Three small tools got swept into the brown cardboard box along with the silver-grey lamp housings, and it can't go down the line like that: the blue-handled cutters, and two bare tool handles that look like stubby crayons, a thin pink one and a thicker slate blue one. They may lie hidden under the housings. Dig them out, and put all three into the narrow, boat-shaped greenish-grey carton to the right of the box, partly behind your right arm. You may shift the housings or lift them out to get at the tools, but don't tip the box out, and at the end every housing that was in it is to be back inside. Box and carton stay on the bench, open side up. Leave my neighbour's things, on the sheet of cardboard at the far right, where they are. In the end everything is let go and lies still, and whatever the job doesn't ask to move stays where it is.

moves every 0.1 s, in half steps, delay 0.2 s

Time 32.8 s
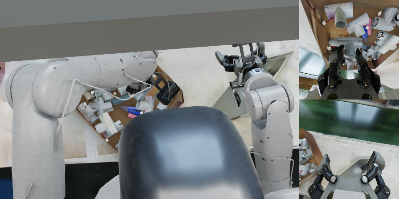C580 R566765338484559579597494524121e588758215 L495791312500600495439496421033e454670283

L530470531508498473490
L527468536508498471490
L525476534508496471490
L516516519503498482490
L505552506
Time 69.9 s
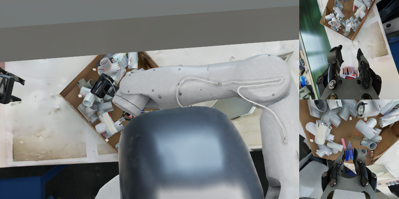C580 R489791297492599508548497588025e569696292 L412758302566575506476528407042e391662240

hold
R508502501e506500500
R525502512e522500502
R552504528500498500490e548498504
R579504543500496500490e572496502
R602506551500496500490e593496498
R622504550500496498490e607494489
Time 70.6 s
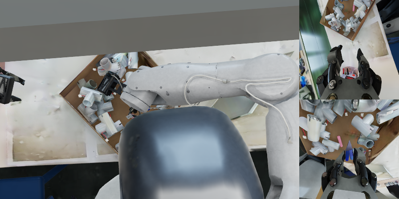C580 R498792301492599507545497589025e577695292 L412758302566575506476528407042e391662240

R639504542500496498490e620492478
R648500532500496500490e629492465
R655498519498496500490e633492451
R654496507498496500490e628492436
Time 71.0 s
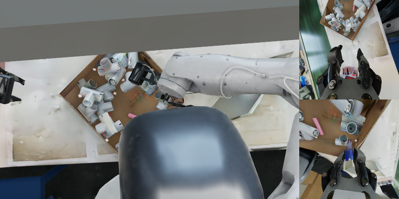C580 R520792309492599507540497591025e596694289 L412758302566575506476528407042e391662240

R649496492498496500490e621492426
R640494480498498500490e609492417
R625492470498498500490e596492412
R607490465498496502490e582494412
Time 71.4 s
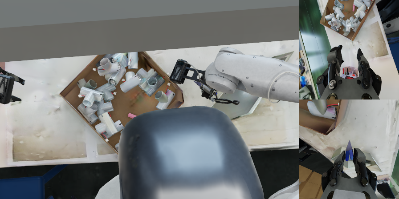C580 R550792309492599506535498594025e620693277 L412758302566575506476528407042e391662240

R591492463e565496417
R573494468500500500490e550496428
R550494474e533498447
R527494484e519498467
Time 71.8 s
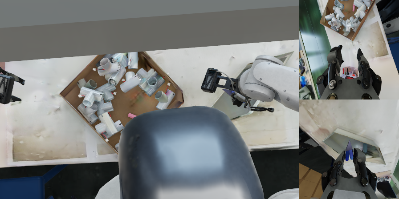C580 R572790301491600504532499595025e635692260 L412758302566575506476528407042e391662240

R511498493e507500485
hold
hold
hold
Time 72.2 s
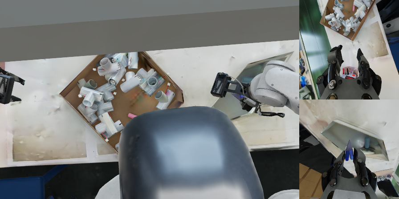C580 R576790299491600504533499595025e638692255 L412758302566575506476528407042e391662240

hold
R502528504
R501556508
R500572502
R498574500
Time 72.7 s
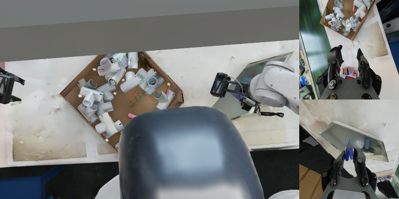C580 R575795300491599505532498595025e637693257 L412758302566575506476528407042e391662240

R496574498
R496574498
R496556498
R498536498
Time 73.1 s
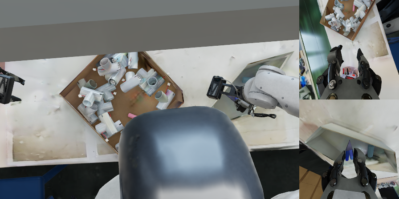C580 R574809301490599505532498595025e634698262 L412758302566575506476528407042e391662240

R500518500500498500514
R502508500500498500510
R502502500500500500507
hold
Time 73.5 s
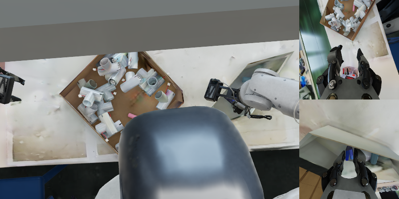C580 R574813301491599504532499595034e631700264 L412758302566575506476528407042e391662240

hold
hold
R502482498
R504462498
R504430498500500500488
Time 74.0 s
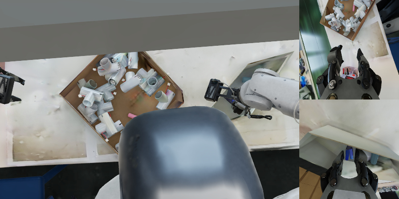C580 R575813301491600504532499595034e632699263 L412758302566575506476528407042e391662240

R506406500500500500488
R504398504502500502492
R504402504
R502440504
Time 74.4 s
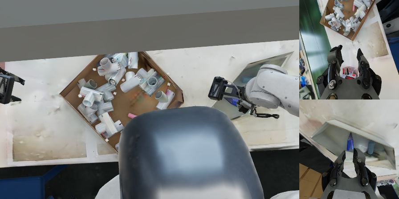C580 R576799299492600503531500595023e636695259 L412758302566575506476528407042e391662240

R500478506
hold
hold
hold
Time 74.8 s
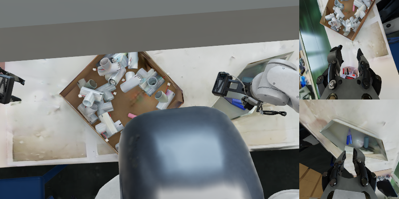C580 R576789300491599504531499595022e638692256 L412758302566575506476528407042e391662240

R496500502e498500502
R487500507e493500515
R475502516500500498500e481500533
R462504525498500496500e468500552
R447506530e454498566
R431506534498500496500e442498575
R419506535499500494500e429500580
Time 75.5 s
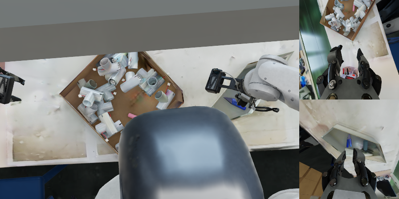C580 R569790304492600503532500595022e632692264 L412758302566575506476528407042e391662240

R403506532499498494500e415500583
R391504527499498494500e401498580
R380502518499498494500e389498575
R371500509499498494500e378498566
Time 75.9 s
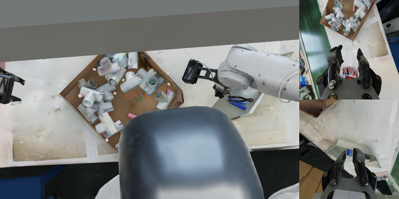C580 R554791309496600501534501594022e619691277 L412758302566575506476528407042e391662240

R364498499499498494500e371498556
R361496486499498494500e366498543
R360494472500498494500e365498529
R363492461500498494500e368498517
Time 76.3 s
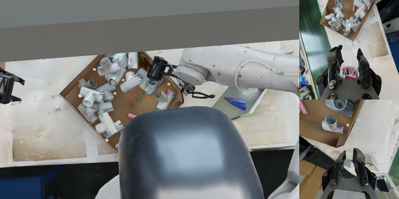C580 R525791310501600499535501594022e593690290 L412758302566575506476528407042e391662240

R370490451e375498506
R380490448500498496500e386498495
R394490445e397500487
R408490444500498498500e413498485
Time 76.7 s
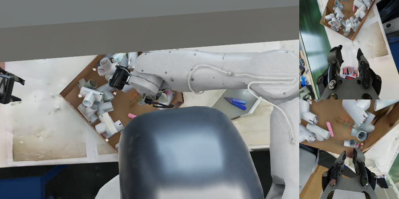C580 R500789301505600498536500593022e569690292 L412758302566575506476528407042e391662240

R428492450e429498484
R447494461e447500486
R468496477500500500500e469500489
R485498493e484502495
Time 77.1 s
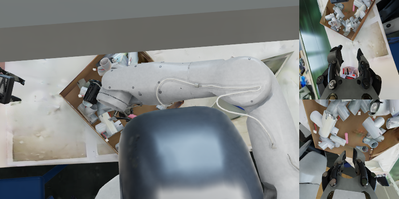C580 R486788291506600498535500594022e555690290 L412758302566575506476528407042e391662240

R496500502
hold
hold
hold
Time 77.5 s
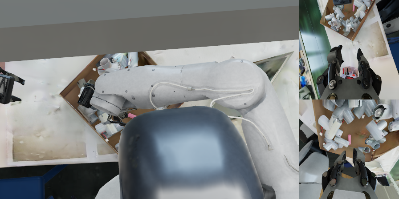C580 R484788290506600498535500594022e552691289 L412758302566575506476528407042e391662240

R498528500498498498500
R500554498498496496500
R504570494
R504570494
R506570495
R508570495
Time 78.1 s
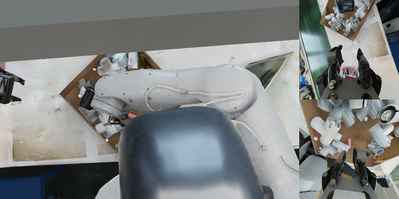C580 R484799290507600497534500594022e550697287 L412758302566575506476528407042e391662240

R506552495e503546490
R504536496e505538492
R500528494
R502528498
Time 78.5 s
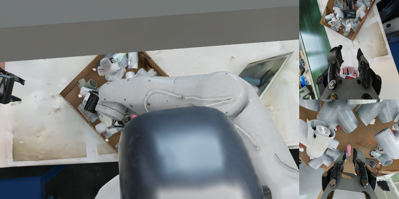C580 R485810290508600498533500594022e548705285 L412758302566575506476528407042e391662240

R502520498
R502514498
R500506500500500500478
R500502500500500500478e506510499
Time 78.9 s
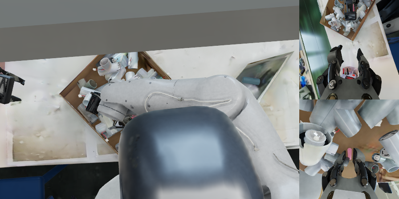C580 R486814289507600497534500594022e549708284 L412758302566575506476528407042e391662240

R500500500500500500489e506508500
R500502498500500502489
R500502498500500500489
R502484504
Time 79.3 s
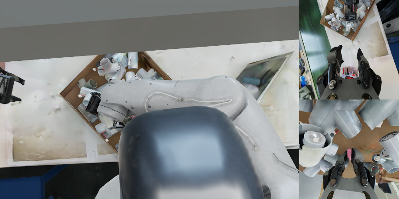C580 R486814289507600497533500594012e549709284 L412758302566575506476528407042e391662240

R501468510
R495440512
R493420509
R489406507
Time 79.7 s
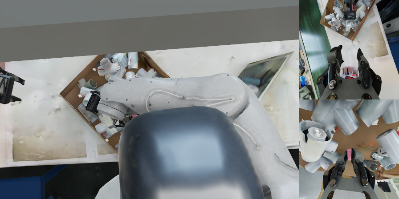C580 R486810290508600497533500594012e550706285 L412758302566575506476528407042e391662240

R489402509
R491440507
R496478506
hold
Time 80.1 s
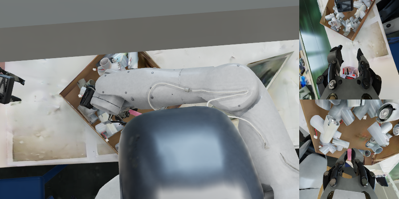C580 R484792291507600497533500594012e552697288 L412758302566575506476528407042e391662240

hold
hold
R506500502e508500503
R517500509498498502490e522502506
R532500521496494504490e541504511
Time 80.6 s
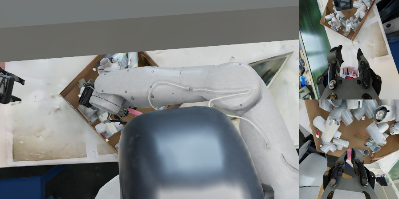C580 R484792291508600497533500594012e553696289 L412758302566575506476528407042e391662240

R552502530496490504490e559506515
R569502536494490505490e577506514
R585500539494488505490e593508512
R599498544496486506490e606508507
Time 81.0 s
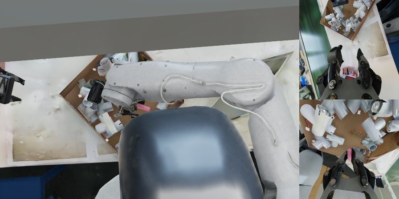C580 R494792296505600494526504596012e564697291 L412758302566575506476528407042e391662240

R609496541495486508490e614508499
R621494540495484508490e623506488
R633492537498484506490e628506477
R638490531500484504490e627506464
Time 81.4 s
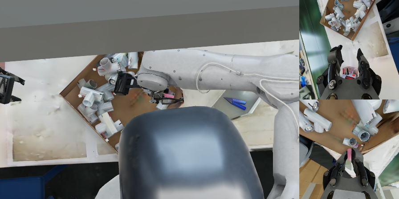C580 R512791304502600492514508599012e582698291 L412758302566575506476528407042e391662240

R641486524502484502490e624502452
R641484516504484502490e619500444
R640482510506484500490e612496435
R634480503506486497490e600496430
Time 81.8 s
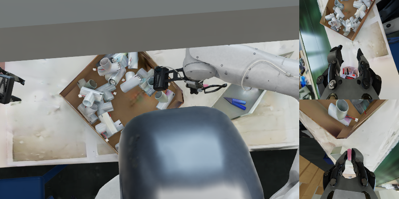C580 R543788310500600493497507600012e609698282 L412758302566575506476528407042e391662240

R625478496506488495490e586494429
R613480493506490495490e574492430
R599482492506490495490e560492435
R581484491504492494490e547494444
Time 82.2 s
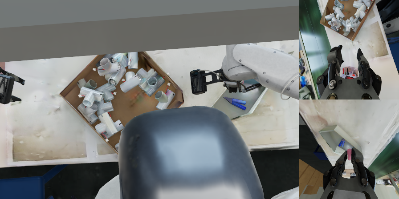C580 R566784310504600498488503599012e626697271 L412758302566575506476528407042e391662240

R559486491502496496490e532496458
R535492495e518498473
R514496497e507498489
hold
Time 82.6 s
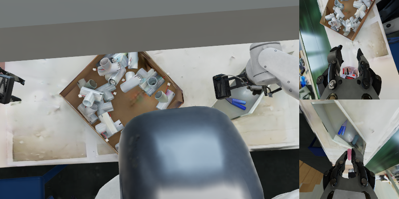C580 R582781308507600501483501599012e634696261 L412758302566575506476528407042e391662240

hold
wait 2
R500532500
R502560502
R502548496
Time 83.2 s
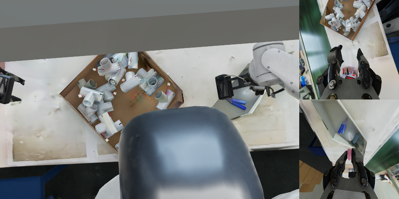C580 R582782308507600501483500598012e635696260 L412758302566575506476528407042e391662240

R504548496
R504562500
R504548494e491504511
R504546494e489504513
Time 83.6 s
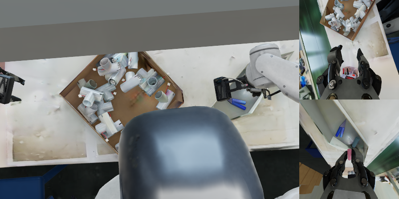C580 R583794309507600502482499598012e633700262 L412758302566575506476528407042e391662240

R506550504
R506546500
R504540496
R502534500
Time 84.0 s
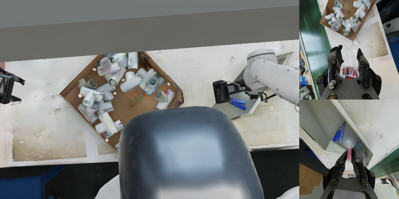C580 R584803308507600501482500598012e631702263 L412758302566575506476528407042e391662240

R504532498
R502526500
R502522500
R500518500
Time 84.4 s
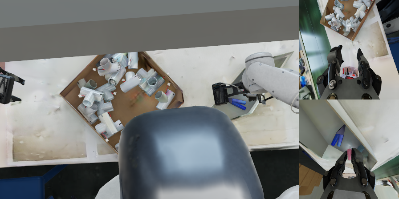C580 R584809308507600501482500598012e630704264 L412758302566575506476528407042e391662240

R500512500
R502512500
R502514500
R502516500
